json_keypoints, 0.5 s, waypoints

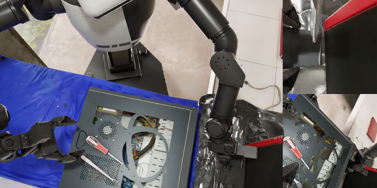R 421 -173 350, -12 70 -71, 98 17 1, 92. L 573 437 2, 21 45 -87, 91 -42 0, 89. Camera 579 4 1202, -31 5 -95, 18 98 0
{"right": {"points": [434.9, -256.4, 435.0, 365.4, -182.8, 349.7, 475.7, -163.2, 350.3]}, "left": {"points": [548.4, 382.6, 106.0, 622.6, 414.3, 1.9, 523.6, 459.5, 1.9]}}

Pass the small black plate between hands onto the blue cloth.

{"right": {"points": [434.9, -256.4, 435.0, 365.2, -182.8, 349.7, 475.9, -163.2, 350.3]}, "left": {"points": [553.0, 359.5, 217.2, 614.6, 353.2, 109.1, 572.2, 405.0, 102.8]}}
